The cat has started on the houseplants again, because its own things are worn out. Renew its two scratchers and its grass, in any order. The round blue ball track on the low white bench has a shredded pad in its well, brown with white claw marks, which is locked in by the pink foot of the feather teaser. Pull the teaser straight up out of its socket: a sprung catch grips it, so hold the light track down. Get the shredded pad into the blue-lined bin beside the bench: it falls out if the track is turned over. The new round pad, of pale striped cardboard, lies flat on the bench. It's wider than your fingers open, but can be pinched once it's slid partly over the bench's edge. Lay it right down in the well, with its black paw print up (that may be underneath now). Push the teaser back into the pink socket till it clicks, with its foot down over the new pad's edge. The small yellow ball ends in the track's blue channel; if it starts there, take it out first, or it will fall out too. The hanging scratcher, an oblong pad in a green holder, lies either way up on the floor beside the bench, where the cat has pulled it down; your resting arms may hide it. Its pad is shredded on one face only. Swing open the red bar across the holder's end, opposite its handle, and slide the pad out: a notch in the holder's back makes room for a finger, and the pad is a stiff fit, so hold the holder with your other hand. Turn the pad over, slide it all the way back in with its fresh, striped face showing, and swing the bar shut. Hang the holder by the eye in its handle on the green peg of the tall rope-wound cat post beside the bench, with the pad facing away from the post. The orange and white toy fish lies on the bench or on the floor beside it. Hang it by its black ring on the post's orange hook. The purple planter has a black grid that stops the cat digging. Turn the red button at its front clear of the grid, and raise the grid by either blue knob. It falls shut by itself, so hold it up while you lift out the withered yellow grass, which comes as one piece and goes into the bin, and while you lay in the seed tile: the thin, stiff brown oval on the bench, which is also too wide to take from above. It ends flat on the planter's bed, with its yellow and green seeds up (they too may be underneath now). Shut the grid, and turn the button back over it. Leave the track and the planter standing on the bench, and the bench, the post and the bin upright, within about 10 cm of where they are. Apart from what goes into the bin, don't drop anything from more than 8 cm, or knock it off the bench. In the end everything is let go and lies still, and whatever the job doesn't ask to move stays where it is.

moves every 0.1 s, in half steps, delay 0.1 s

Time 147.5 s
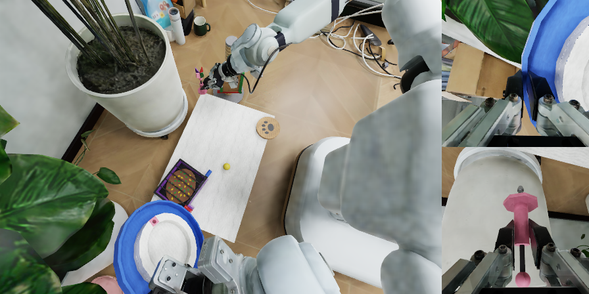C572 R478662366434575506491500400015e603580407 L463607208419551470517568571005e556532156

L510542547514496483495
L510548552514496483495
L512550554514496483495e460474550
L507534538510498489495e476478541
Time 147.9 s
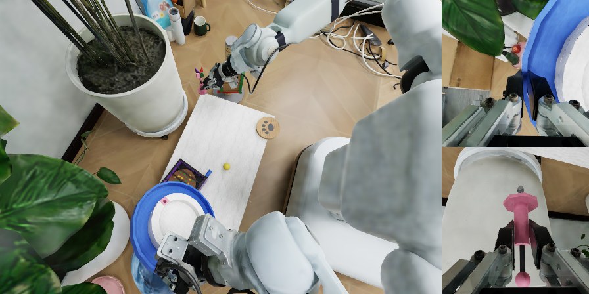C572 R478662366434575506491500400015e603580407 L466617219427564474523558578005e550523167

L505532535508498490495
L508544547511496487495
L509552556513498485495
L507534538509498490495
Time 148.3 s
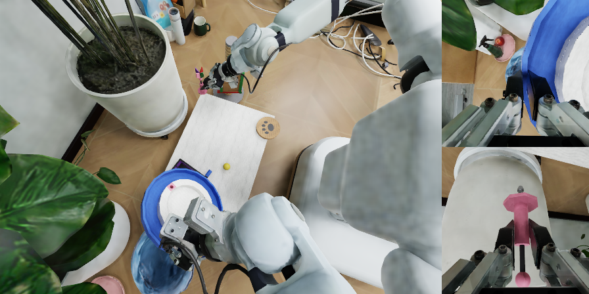C572 R478662366434575506491500400015e603580407 L468624227433571477525551582005e545520174

L507536536508498490495
L508544547511498487495e453522521
L510552554511498485495e445530520
L507536538508498490495
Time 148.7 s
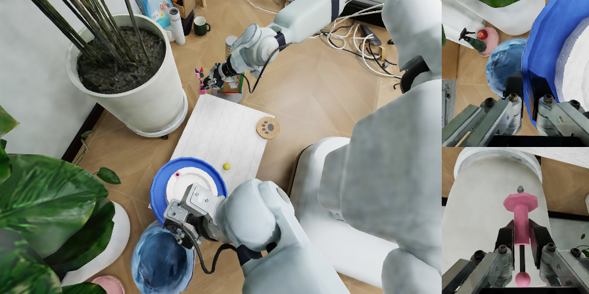C572 R478662366434575506491500400015e603580407 L470633237440578482529542586005e536522180

L507536538507498492495
L507544549509496490495
L510552554509498486495e446538524
L505536537506498489495e458542505
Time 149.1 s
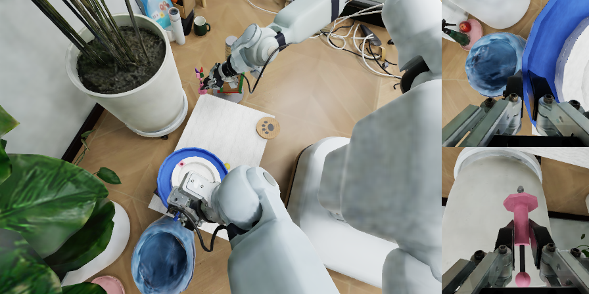C572 R478662366434575506491500400015e603580407 L471641246446583486530535589005e528525185

L507538538508498490495
L507544549509498490495
L509552556508498488495
L507536538505498491495e461548508
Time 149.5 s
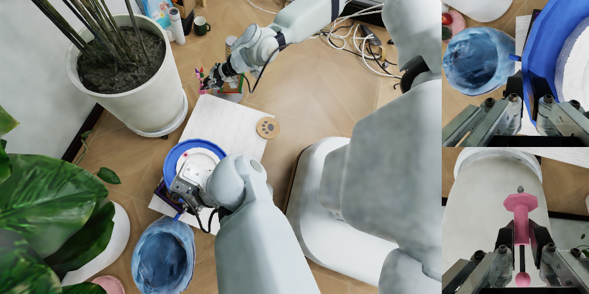C572 R478662366434575506491500400015e603580407 L472648254451587489531529591005e521531188

L505536537506498494495e460560502
L507546551509496490495
L509552557508496488495
L504534539505498491495e468550515
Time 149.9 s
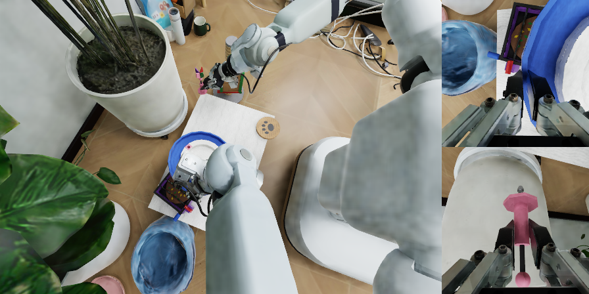C572 R478662366434575506491500400015e603580407 L474657264458590493531522592005e512541193

L503534537504498493495e468560507
L505546550507498492495
L507552557508498490495
L504536539504498493495e476556515
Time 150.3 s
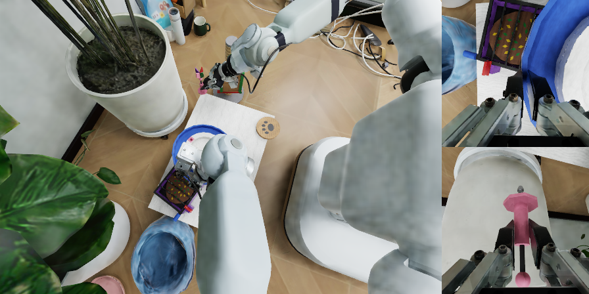C572 R478662366434575506491500400015e603580407 L475665274463593496531517593005e506551198

L502534539504496493495e475566511
L507544551507496492495
L507550557507498492495
L504536539504498493495e484558518
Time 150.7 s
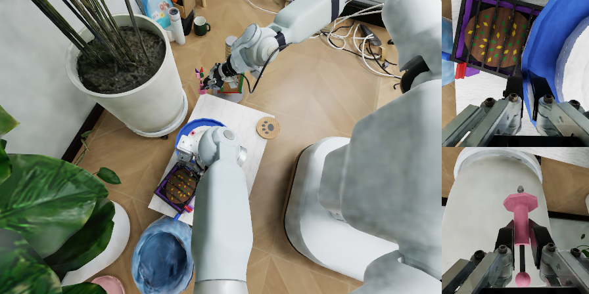C572 R478662366434575506491500400015e603580407 L476673283468595498531512594005e501561203

L503536537502496492495e485568514
L505544550505496491495
L504550558506498494495
L500534540504498495495e493554521
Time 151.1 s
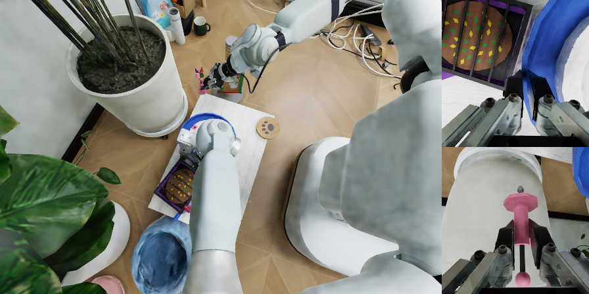C572 R478662366434575506491500400015e603580407 L476681292472596500530508595005e498572209

L500534538502498494495e494562519
L502544551504496493495
L504550558504496493495
L500534538504498495495
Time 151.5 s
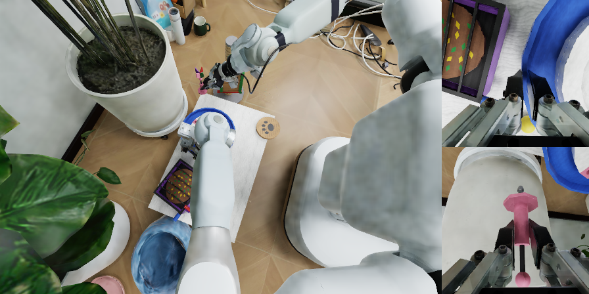C572 R478662366434575506491500400015e603580407 L477689302476597502529505596005e497582216

L498536537504498495495e501548523
L500544546504496495495e504558533
L507554555504496493495
L501536534
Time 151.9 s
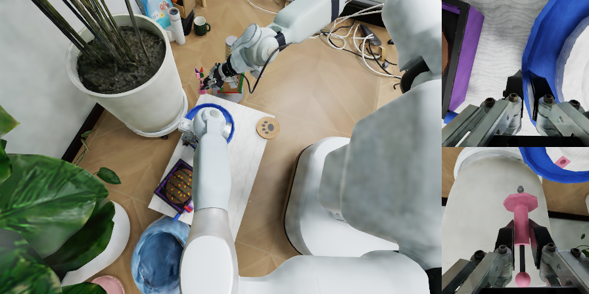C572 R478662366434575506491500400015e603580407 L477697311479598504528502596005e497590223

L498534514
L498542508
L505546504
L504540499e505528504
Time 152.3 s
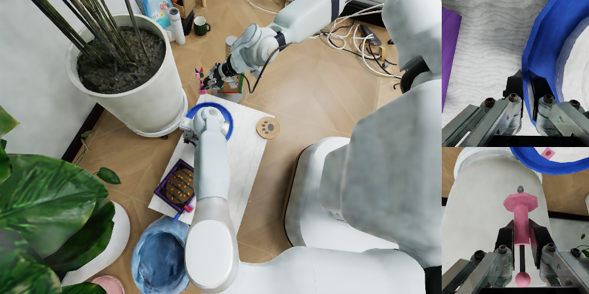C572 R478662366434575506491500400015e603580407 L476704315479598505527501596005e498595227

L503528499e504522501
L504520499
L501510503501500498525
L502508501501500498525
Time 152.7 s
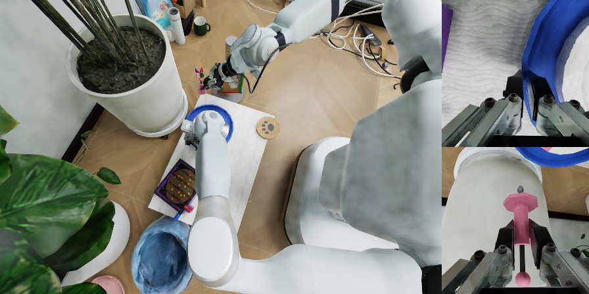C572 R478662366434575506491500400015e603580407 L476709314479598505527501596007e499599228

L504504501501500498521
L504504499501500498507
L504504499
L504504499
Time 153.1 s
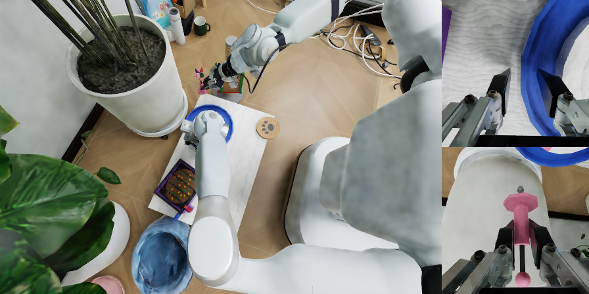C572 R478662366434575506491500400015e603580407 L476709315480598505527501596029e499599228

L503504499
L503504499
L504476499
L504450499
L499432502
L501432503
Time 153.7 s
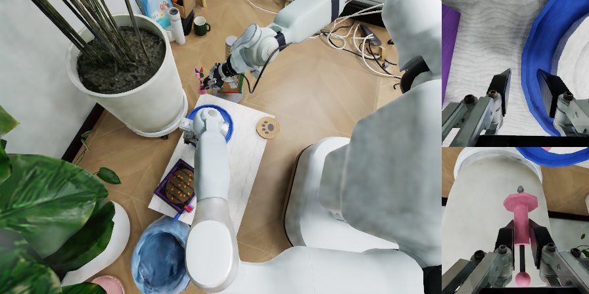C572 R478662366434575506491500400015e603580407 L476702314480598505527501596029e498596227

L501462503
L501490503
L505504497
L505504497
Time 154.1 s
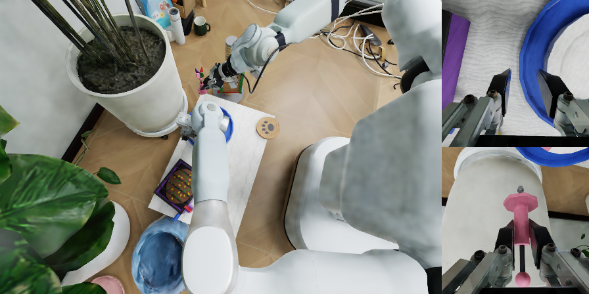C572 R478662366434575506491500400015e603580407 L476695315480598505527500596029e497592226

L505504497
L503504497
L503504497
L503504497
L503504497
L503504497
L501504496
L501504496
L503504497
L503504499
L503504499
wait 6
L530502499512498495513
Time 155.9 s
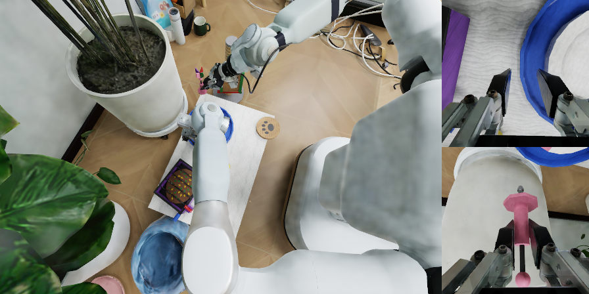C572 R478662366434575506491500400015e603580407 L477695315480598505527500596029e498592224

L561502501522498490513
L568502499523500488510
L572498505524500491500
L573496503526498492500
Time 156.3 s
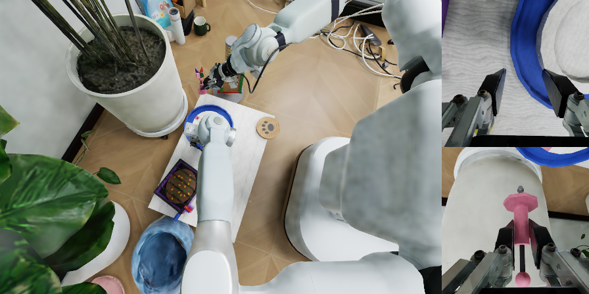C572 R478662366434575506491500400015e603580407 L485696314485598516525488596041e498594216

L575496501525500489500
L575492503525502489500
L576488506526500492500e510492451
L575488503524500491500e509486454
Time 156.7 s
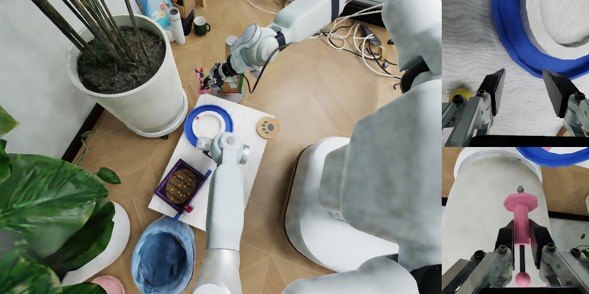C572 R478662366434575506491500400015e603580407 L501695316492593536521466592042e501598202

L574488499521502492500
L573488501524500491500
L582490501526502492500e512494462
L551494500515502494500e500476487
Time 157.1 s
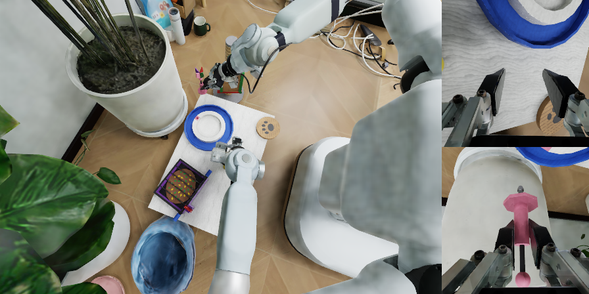C572 R478662366434575506491500400015e603580407 L516692317497585553518449584042e504598193

L547494498512502495500
L556488508520500496500
L580494501523500493500e508502482
L554496501515500494500e496482499
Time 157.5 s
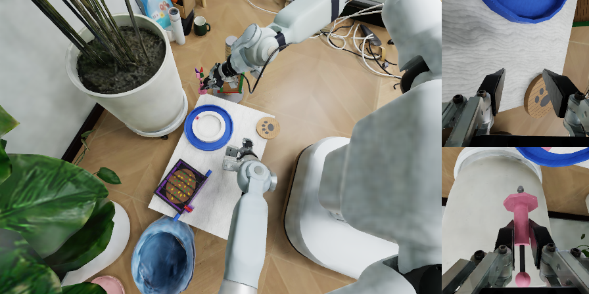C572 R478662366434575506491500400015e603580407 L527690318500577564516437576042e505598189

L551500500512502495500
L560496511523500495500
L580506505524500491500e503520503
L555506499513500494500e491496520
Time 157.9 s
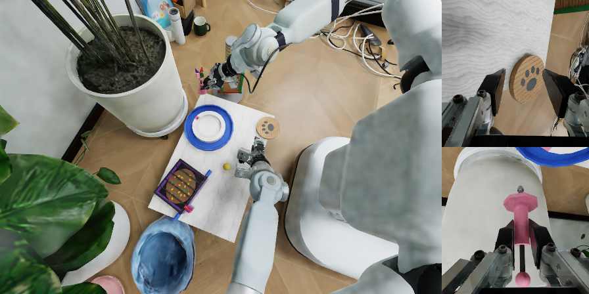C572 R478662366434575506491500400015e603580407 L538689320502567574513426566042e506599188

L550516502510500495500
L554520514519498494500
L569534508518500491500e500544532
L547526505513500494500e491520541
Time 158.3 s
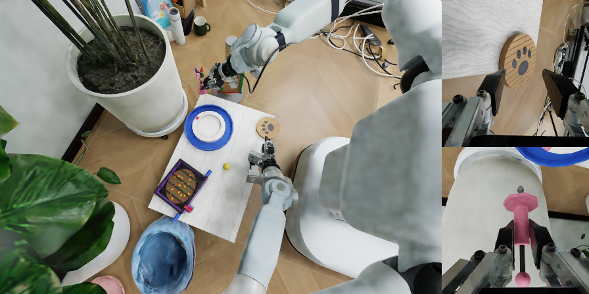C572 R478662366434575506491500400015e603580407 L550692322504557582509418557042e506604191

L532530504508500496500
L523532506508498496500
L523532506506500496500e490512549
L518528504503500497500e489504547
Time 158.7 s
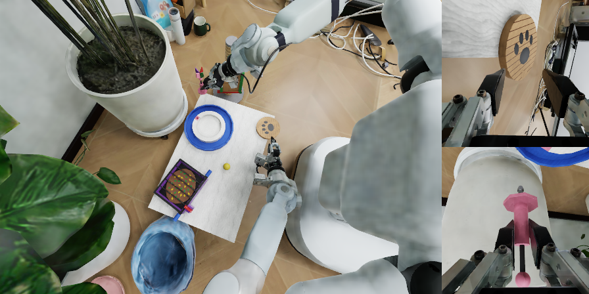C572 R478662366434575506491500400015e603580407 L556697323505551586505414551042e505609197

L511520504504500499500
L510516501
L510514501
L510510503503500499500
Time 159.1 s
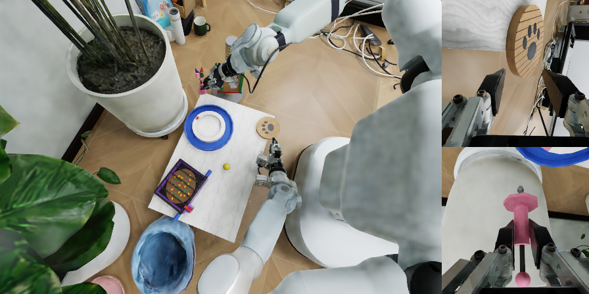C572 R478662366434575506491500400015e603580407 L560701324506549587504413549042e503610206

L510510503
L508514501503500499500
L506508502
L502506501
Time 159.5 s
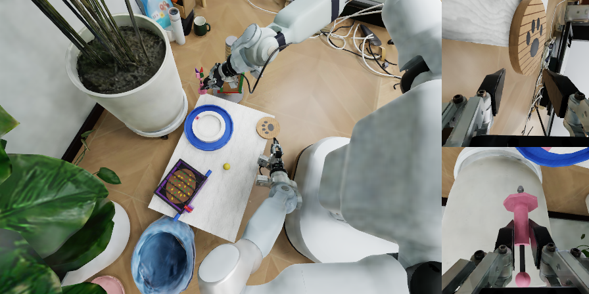C572 R478662366434575506491500400015e603580407 L561703324506547588503412547042e503611210

hold
hold
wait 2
L501512521
L501528542
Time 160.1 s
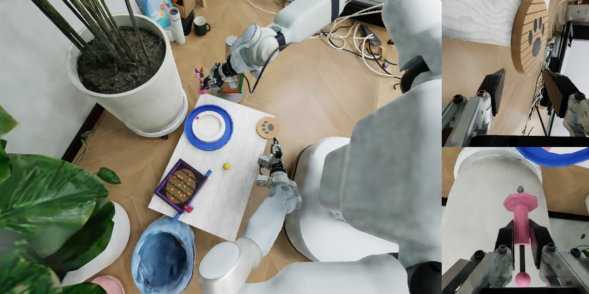C572 R478662366434575506491500400015e603580407 L561704324506547588503412547042e503611211

L502528545
L500524538
L500516525
L498510518
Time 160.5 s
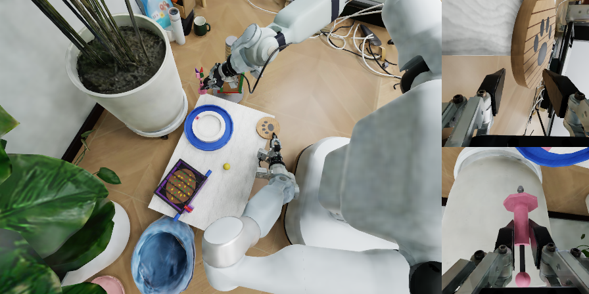C572 R478662366434575506491500400015e603580407 L562709333506547588503412547042e503613225

L499490510500500500490
L499470508500498500490
L501458511500498500481
L500456513503500499486e500500462
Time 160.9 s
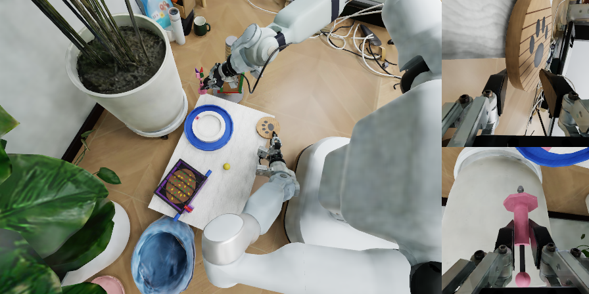C572 R478662366434575506491500400015e603580407 L562707335506548588503412547032e503612226

L503456518503500499480e502506456
L500458521501498498486
L503468518503500499481
L500488506502500501485e502504488
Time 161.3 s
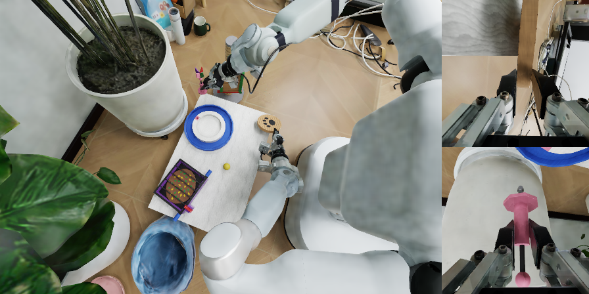C572 R478662366434575506491500400015e603580407 L562699338506547588503412547015e502612221

L500498500500500500487e504508489
L500498500500500500487
L499498502500500500487
L500480500
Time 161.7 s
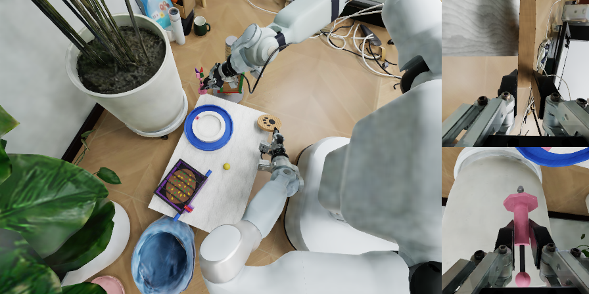C572 R478662366434575506491500400015e603580407 L562698339506546588503411546014e502612220

L500460500
L499446504e496486467
L499444504e499490464
L501462503
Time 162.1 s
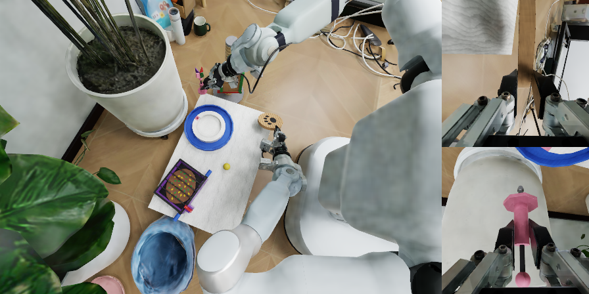C572 R478662366434575506491500400015e603580407 L562692338506547588503412547014e502609217

L501482503
L497496501
L497498501
L497498501
L499496502
L499496502
hold
L497496501
L497496501
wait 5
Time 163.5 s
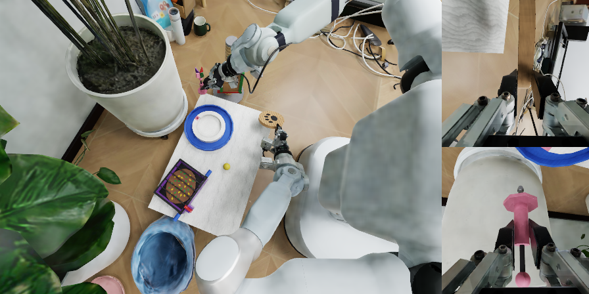C572 R478662366434575506491500400015e603580407 L562688339506547588503411546014e501608214

hold
L472492495504502499490
L444486490511504499490
L424486488513502500490
L427490487509502499490
L424490488508502501490
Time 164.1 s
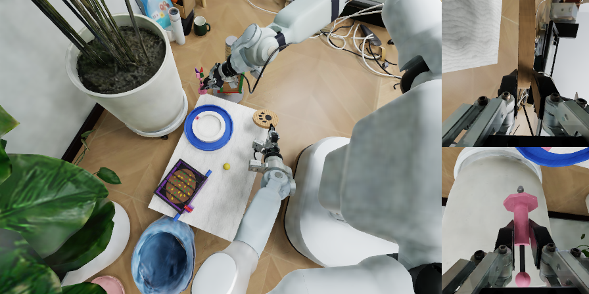C572 R478662366434575506491500400015e603580407 L553685337510540591502408540014e501604207

L425488490508500501490
L425492492
L424492494504500501490
L425490499
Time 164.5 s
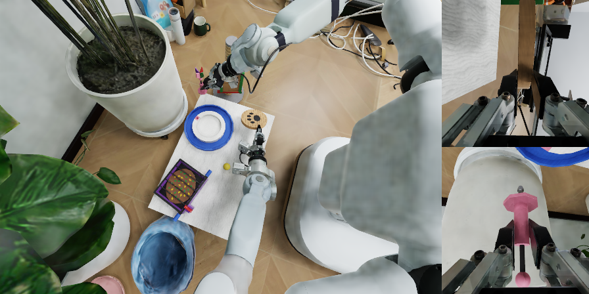C572 R478662366434575506491500400015e603580407 L539682335512536593502407536014e501599200

L423496498504498501490
L422494500
L421498497
L420500499
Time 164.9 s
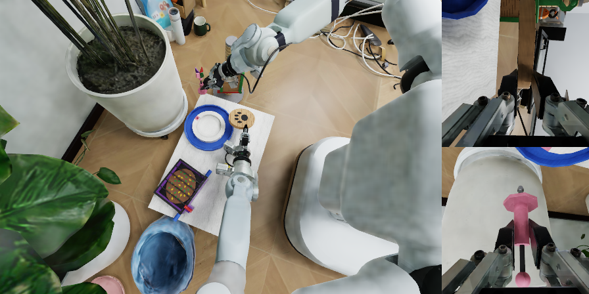C572 R478662366434575506491500400015e603580407 L525681334512534593502406534014e501595198

L421504497502500501490
L423504498e502506494
L421508497e503510497
L424514494
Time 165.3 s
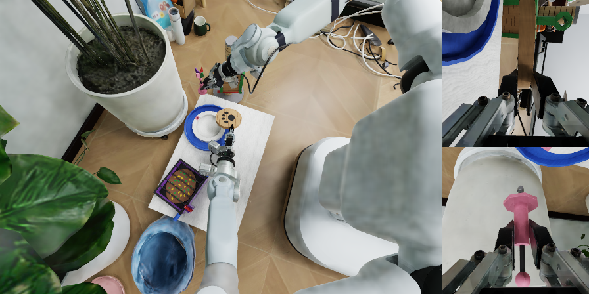C572 R478662366434575506491500400015e603580407 L510681334513533594503406533014e501594198

L430516494
L457510496
L465508497
L468510496
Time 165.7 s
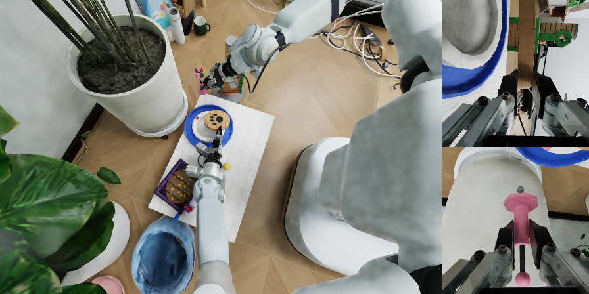C572 R478662366434575506491500400015e603580407 L499684333512533594503406533014e501596199

L466510495
L472510497
L479506500
L484506499
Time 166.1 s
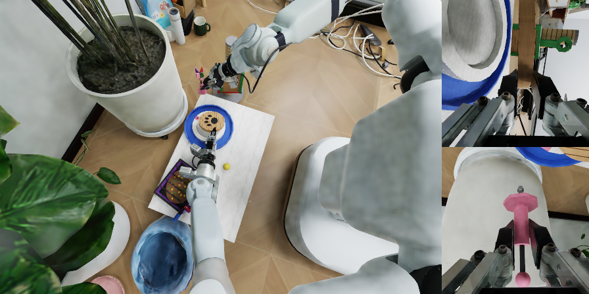C572 R478662366434575506491500400015e603580407 L493685332512533594503406533014e501596200

L486504498
L486506498
L485506499
L487504500
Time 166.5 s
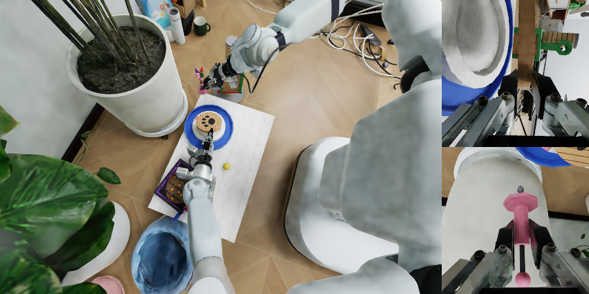C572 R478662366434575506491500400015e603580407 L490686331512533594503406533014e501597201

L494502500
hold
hold
hold
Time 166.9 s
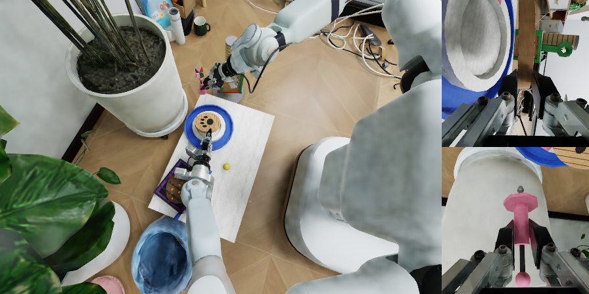C572 R478662366434575506491500400015e603580407 L489686331512533594503406533014e501598202

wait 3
L500524506
L500546513
L501548509
L496536505
L496526505
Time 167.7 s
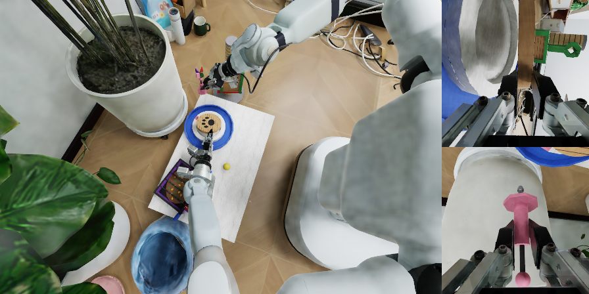C572 R478662366434575506491500400015e603580407 L489694333512533594503405533014e501602206

L499522504
L499514502500500500514
L498508499499500502509
L500506500499500502512
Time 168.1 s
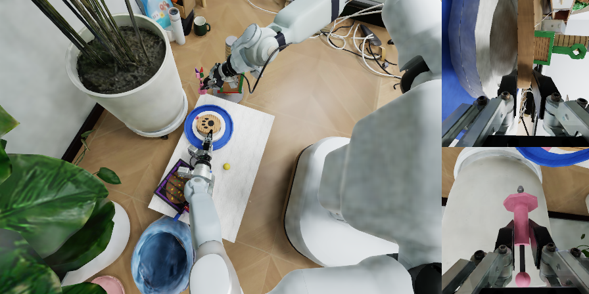C572 R478662366434575506491500400015e603580407 L489697334512533594503406533018e501605208

L500506500500500500506
L500506487
L496504473
L494504467e497486489
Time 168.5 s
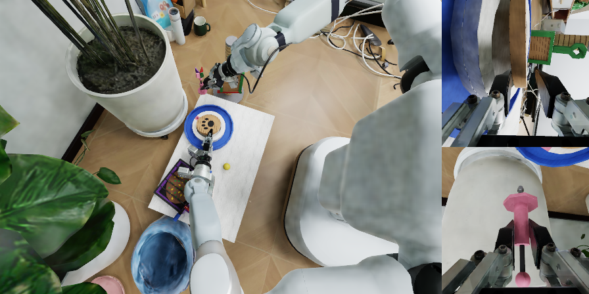C572 R478662366434575506491500400015e603580407 L489698333512532594503405532026e501605207

L497502470e497484491
L497500470
L495502469
L498502487
